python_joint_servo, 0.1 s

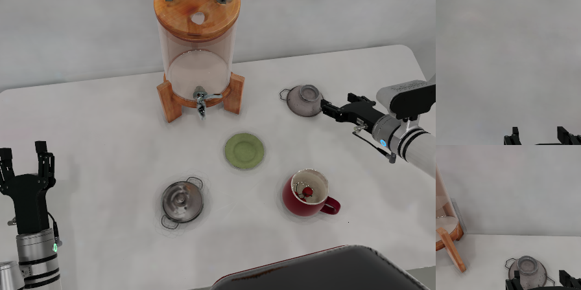R joints 2 87 -119 -91 8 18 49, 458 -302 118, 82 14 -56, 9 -99 -11, 62. L joints -12 -120 101 13 -20 89 -26, 425 317 227, 93 -4 37, -14 -96 24, 62. Camera 111 50 772, 42 -10 -90, -22 -97 0
right.servo_j([0.033, 1.519, -2.074, -1.582, 0.146, 0.308, 0.861])
right.gripper.move(0.062)
left.servo_j([-0.211, -2.087, 1.767, 0.232, -0.348, 1.556, -0.458])
left.gripper.move(0.062)

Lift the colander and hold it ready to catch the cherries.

right.servo_j([0.469, 1.280, -2.293, -1.550, 0.572, 0.626, 0.877])
